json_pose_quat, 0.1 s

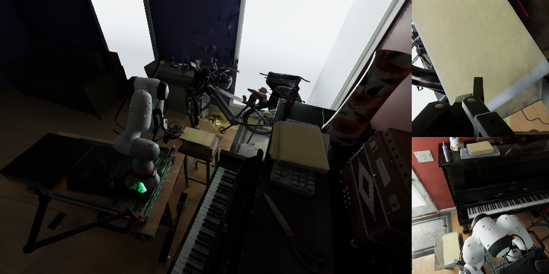R 506 -44 11, 48 -64 -60, -36 48 -80, 53. Camera -556 -518 1102, 69 17 -70, 23 -97 0
{"arm": {"position": [0.506, -0.044, 0.011], "rotation": [0.142, -0.286, 0.848, -0.423], "gripper": 0.053}}

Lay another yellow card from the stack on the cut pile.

{"arm": {"position": [0.509, -0.048, 0.013], "rotation": [0.146, -0.284, 0.843, -0.434]}}
